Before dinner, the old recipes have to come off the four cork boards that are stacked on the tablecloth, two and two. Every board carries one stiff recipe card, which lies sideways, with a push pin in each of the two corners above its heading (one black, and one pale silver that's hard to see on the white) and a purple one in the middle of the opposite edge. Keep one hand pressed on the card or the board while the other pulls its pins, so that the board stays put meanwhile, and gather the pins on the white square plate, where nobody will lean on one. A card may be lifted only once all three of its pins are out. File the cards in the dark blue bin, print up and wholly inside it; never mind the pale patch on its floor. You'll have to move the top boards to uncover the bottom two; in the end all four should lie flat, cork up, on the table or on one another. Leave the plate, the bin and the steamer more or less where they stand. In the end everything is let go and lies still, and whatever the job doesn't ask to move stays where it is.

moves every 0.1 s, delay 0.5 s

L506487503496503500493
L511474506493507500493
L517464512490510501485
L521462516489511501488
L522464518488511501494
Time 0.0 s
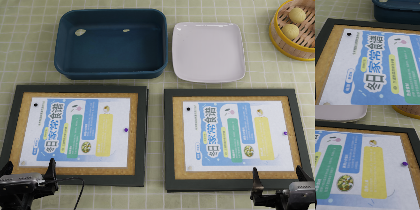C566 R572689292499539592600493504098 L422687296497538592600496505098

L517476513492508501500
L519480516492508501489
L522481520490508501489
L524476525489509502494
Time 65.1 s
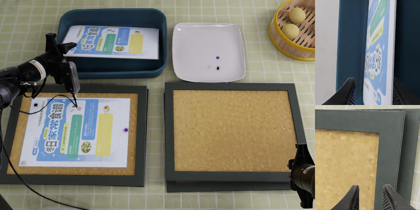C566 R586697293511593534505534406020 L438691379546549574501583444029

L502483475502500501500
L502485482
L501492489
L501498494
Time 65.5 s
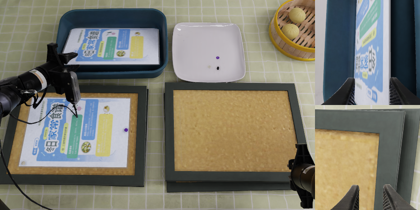C566 R586697293511593534505534406020 L439693372545551573500582442029

L501501495
L501501495
L500500496
L500500498
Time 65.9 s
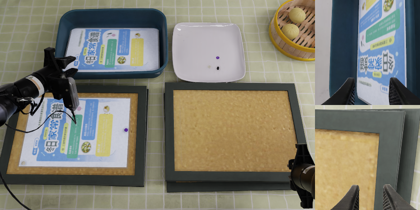C566 R586697293511593534505534406020 L439688367545550574500583444029

hold
hold
hold
R496496509499494499500
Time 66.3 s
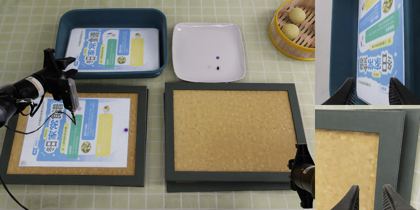C566 R586697293511593534505534406020 L439688366545550574500583444029

R491491517498487498500
R486486526498480497500 L491498504499493499500
R484484530497477496500 L482495509499486498500
R481485530497475496500 L472494511498478497500
R478487529496475496500 L466493512497474496500
R476488528496475496500 L465495509496472494494
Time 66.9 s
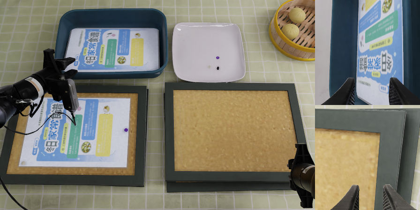C566 R585696295510593534509534406020 L439688366545550574500583444029

R474489528496476496500 L467496506495473493494
R472490527497475496500 L468498502495473493494
R470491526497475496500 L469499499494473492500
R468492525497475496500 L471501496494474492500
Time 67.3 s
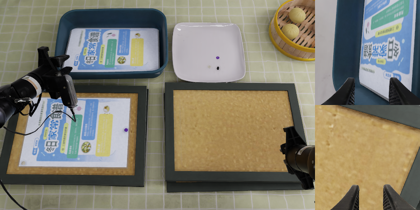C566 R580692305505594533534530411020 L432686369533550580511582444029

R467493525497476496500 L473503493493474491500
R465494523497476496504 L475505489493475490495
R464495522497475496500 L477506487492476490495
R462497520498475496500 L480508484492476490495
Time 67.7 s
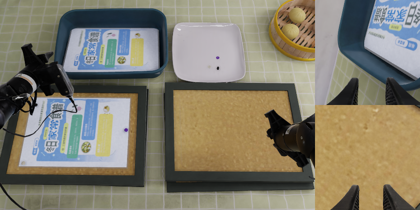C566 R572689315500595531558525423020 L422685370512553584531578446022

R461498519498475496500 L483510482491476489500
R459499516498476496500 L486511479490476488500
R458499515498476496500 L489512477490477488500
R456500513498476496500 L493513475489478488495
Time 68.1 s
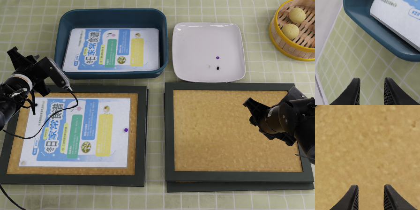C566 R561688323497596528578520440023 L413687367495559580551571451018

R456501512498476496500 L496514474489479488495
R470501507498483497500 L499509482492485491500
R470502505499483497500 L502510481492486490500
R466502504499481497500 L504511478491485489500
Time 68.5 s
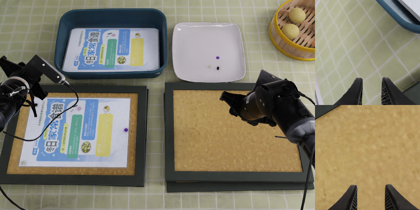C566 R549688330493597525591516463024 L407690361483569571569559459016

R471501503499485498500 L505508483492488491500
R468502502499483497500 L507510480491487490500
R464503502499482497500 L510511477490486489500
R470502501499485498500 L509508482492488491500
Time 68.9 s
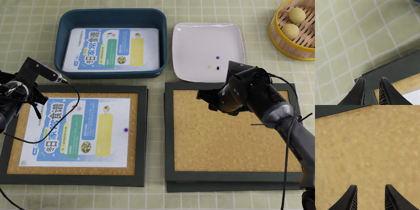C566 R538689334492597522598512483024 L405694354478577559581548467012

R468504499499483497500 L512508479491488490500
R465505498499482497500 L515508476489487489500
R469504498499484498500 L514507480491489490500
R467505495499483498505 L517507478490489489495
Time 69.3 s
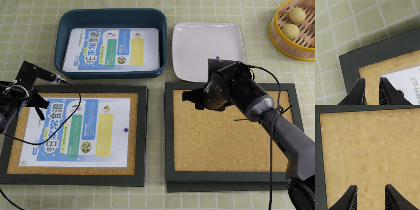C566 R527690336490597520600510501024 L406698347478585548589537475012

R464505494499482497505 L519507477489489488495
R469504494499485498500 L518505480490491490500
R466506492499484498500 L521504478489490489500
R465507490499482498500 L524503476488490488500
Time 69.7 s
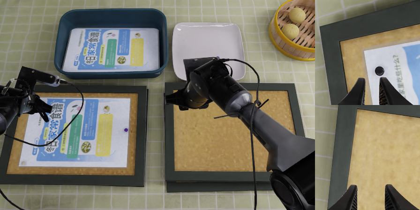C566 R516693336490598518598507519024 L409701340481591536595526484012

R469506491499484498500 L522502479490491489500
R467507488499483498500 L521505482491492490496
R464508486499482498500 L519508485492493491500
R468506487499484498500 L517509487493495493500
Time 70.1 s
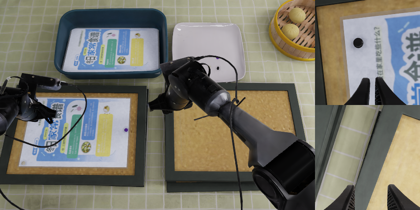C566 R506695336489598516593505535028 L413703333487596524598515491004

R469507485499484498500 L512511489494497495500
R472506486499486498500 L508513492495499497500
R474506487500487499500 L506513494496499498500
R478505488499488499500 L505512496497499498500
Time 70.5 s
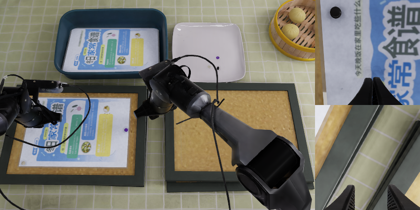C566 R496699333489599513585503552028 L418704327495599514600505499000

R482503489499490499500 L505510498
R485502491499492499500 L505509499
R488501491499493499500 L505508499
R490501492499494500500 L504508498
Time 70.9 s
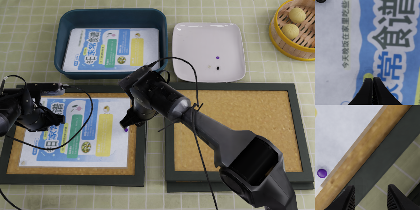C566 R486702330489599511576501565028 L420707325498599511600502501000

R491500493499495500500 L504507498
R490500493500495500500 L504507498
R490500493500495500500 L504507498
R491499493499495500500 L504507498
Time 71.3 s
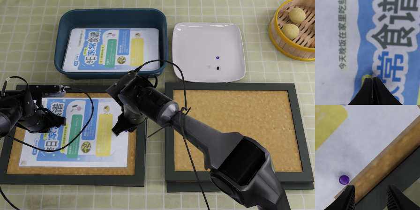C566 R481704327490599510570500571028 L420708325498599511600502502000

R494498496499497500500 L504507498
R497497497 L504506498
R498497497 L504506498
R498497497 L504506498
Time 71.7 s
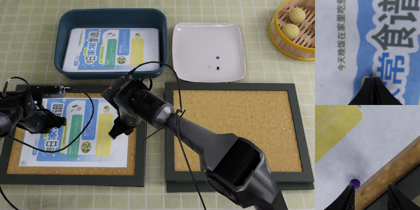C566 R479705326490599510567500575028 L420709325498599511600502502000

R498497497 L504506498
R498498498 L504506498
R499499499 L504506498
L504506498
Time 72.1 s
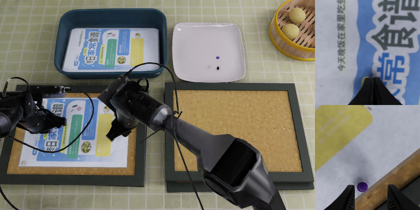C566 R478706326490599509565500576028 L420709325498599511600502502000

L504506498
L504505498
L504505498
R499503497 L504506498
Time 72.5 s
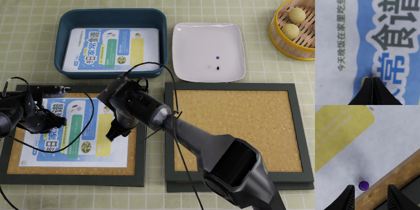C566 R477705325489599509565500576028 L420709325498599511600502502000

R499507494 L504506498
R499511494 L504505498
R500513495 L504505498
R499509499 L504506498
R499508500 L504506498
R499510500 L504505498
R499510500 L504505498
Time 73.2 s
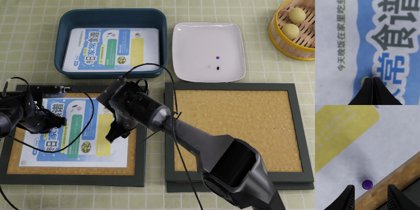C566 R477707323491599507564500577028 L420709325498599511600502502000

R499510501 L504506498
R500511501 L504505498
R500510500500501500472 L504505498
R500510500500501500472 L504505498
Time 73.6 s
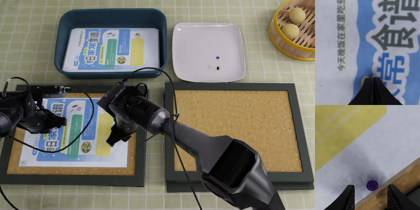C566 R477709323490599508563500577028 L420709325498599511600502502000

R502510501500501500486 L504506498
R501510499500501500492 L503505498
R501510499500501500492 L503505498
R501510499500501499492 L503505498
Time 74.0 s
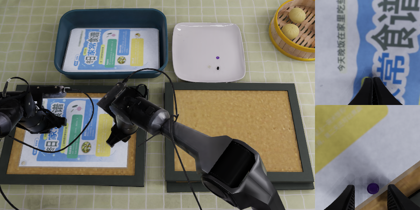C566 R477709323489599508563501577015 L420709325498599511600502502000

R501510499 L503505498
R501510499 L503505498
R501510498 L503505498
R501509498 L503505498
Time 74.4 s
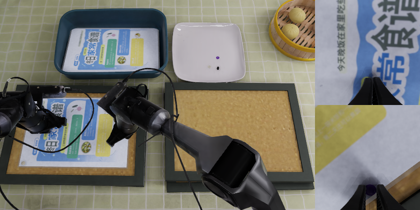C566 R477709323489599509563500577009 L420709325498599511600502502000

R501509498 L503505498
R501509498 L503505498
R501509498 L503505498
R501509499 L503505498
R500501499 L503505498
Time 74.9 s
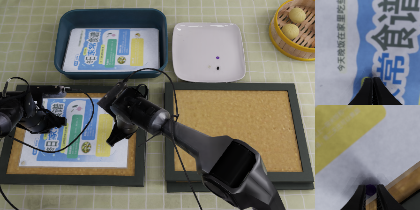C566 R477709323489599509564500577009 L420709325498599511600502502000

R499492500500500500492 L503505498
R499485500 L503505498
R500479500 L503505498
R499476500 L503505498
R499476501 L503505498
R507476512502503502492 L503505498
R515475523503506504492 L503505498
R522474531504509505492 L503505498
R527474538504511505492 L503505498
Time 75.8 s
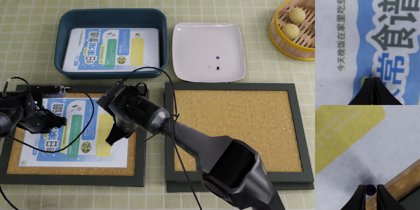C566 R477707323490599508564500577009 L420709325498599511600502502000

R529476538504511504492 L503505498
R521482527503507503492 L503505498
R520482527504507504492 L503505498
R522481531505508504492 L503505498
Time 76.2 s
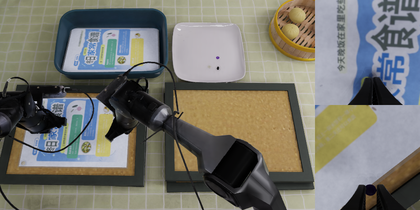C566 R479702327488599510567500574009 L420709325498599511600502502000

R525479536505509505492 L503505498
R519482530505507504492 L503505498
R520483532505508505492 L503505498
R522484535506508505492 L503505498
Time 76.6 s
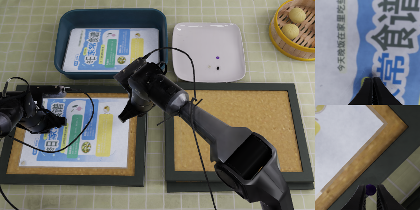C566 R488698337488598513574500567009 L420709325498599511600502502000

R524484539506509505492 L503505498
R519485532506507504492 L503505498
R519489532505507503492 L503505498
R522494534505508503492 L503505498
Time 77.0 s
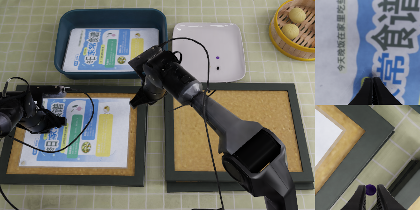C566 R495696345487598517580500560009 L420709325498599511600502502000

R525496538505509503492 L503505498
R521496531504507502492 L503505498
R522497532505507502492 L503505498
R523499533505507502492 L503505498
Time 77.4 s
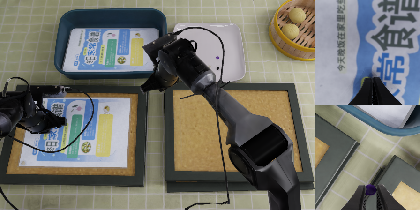C566 R502693354485596522585501553009 L420709325498599511600502502000

R526500537505508502492 L503505498
R521499530505506502492 L503505498
R523500531505507502492 L503505498
R525502532505507502492 L503505498
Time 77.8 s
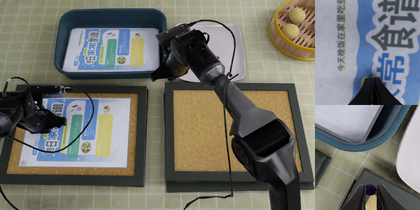C566 R509694363486596525589501546009 L420709325498599511600502502000

R528504536505508502492 L503505498
R522502528504506501492 L503505498
R525503528504506501492 L503505498
R527505530505506501492 L503505498
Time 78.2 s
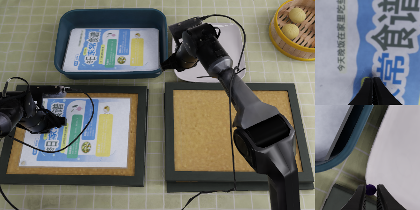C566 R517697372487595529592501539009 L420709325498599511600502502000

R529506531505507501492 L503505498
R524504526504505501492 L503505498
R522504523504505501492 L503505498
R519504520504504501492 L503505498
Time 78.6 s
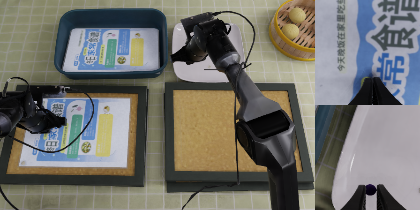C566 R524700380488594532595501532009 L420709325498599511600502502000

R517504518504504501492 L503505498
R514502517504503501492 L503505498
R512500516504503501492 L503505498
R509497512503502501492 L503505498
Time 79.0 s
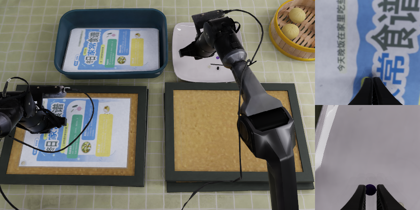C566 R532704387490593534596501526009 L420709325498599511600502502000

R506497510503501501492 L503505498
R504498508 L503505498
R503500508 L503505498
R503501509 L503505498
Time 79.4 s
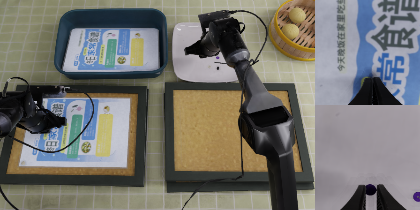C566 R535708390491593535597501523009 L420709325498599511600502502000

R503501509 L503505498
R504499508 L503505498
R504496506 L503505498
R504493506503501500492 L503505498
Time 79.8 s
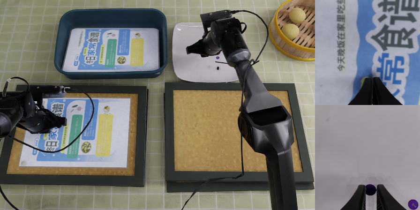C566 R536710392491593536597501523009 L420709325498599511600502502000

R503492506503501500527 L503505498
R503492506503501500527 L503505498
R503492505503501501520 L503505498
R503494504 L503505498
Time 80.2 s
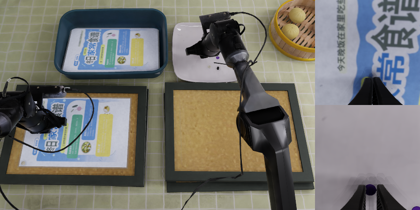C566 R536712393491593535597501523009 L420709325498599511600502502000

R503495503 L503505498
R502496501 L503505498
R501497500 L503505498
R500498500 L503505498
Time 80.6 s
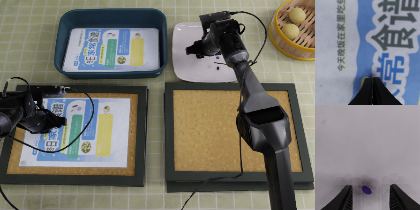C566 R536712393491593536597501523034 L420709325498599511600502502000

L503505498
L503505498
L503505498
L503505498
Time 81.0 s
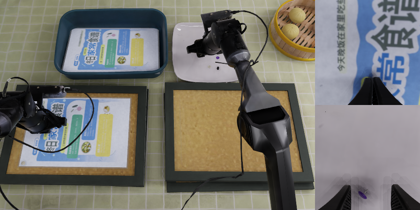C566 R537711394491592538597501522035 L420709325498599511600502502000

L503505498
L503505498
L503505498
R497486497501499500500 L503505498
R494473494503498500500 L503505498
R486464490505497501500 L503505498
R479462488506495502500 L503505498
R471464486506494502500 L503505498
R466470484506493502494 L503505498
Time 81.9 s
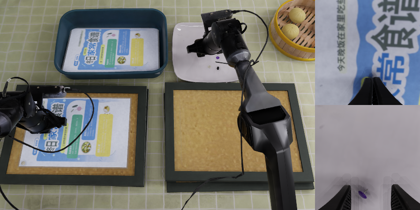C566 R537710394491592538597501522035 L420709325498599511600502502000

R463475482506492502494 L503505498
R462477482506492502500 L503505498
R472485488504494501500 L503505498
R471488487504494501500 L503505498
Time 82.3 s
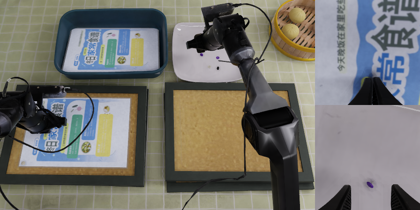C566 R533698391488589543597501525035 L420709325498599511600502502000

R468490485504493501500 L503505498
R462490482504492501500 L503505498
R471492486503494501500 L503505498
R470494485503493501493 L503505498
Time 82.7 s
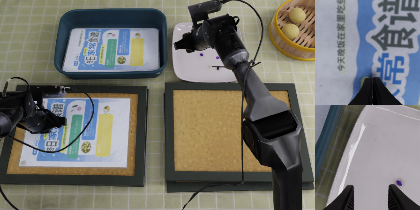C566 R522690387482586547594501533030 L420709325498599511600502502000

R468497484504493501493 L503505498
R462498481504492502500 L503505498
R469498485503494501500 L503505498
R468499484503493501500 L503505498
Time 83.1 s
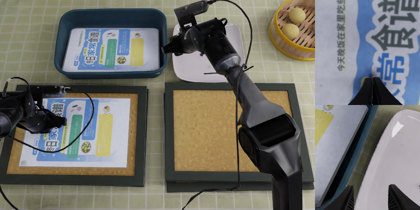C566 R511687382478584549592501540030 L420709325498599511600502502000

R467501483503493501500 L503505498
R463503480504491501500 L503505498
R471502485503493501500 L503505498
R470503483503493501492 L503505498
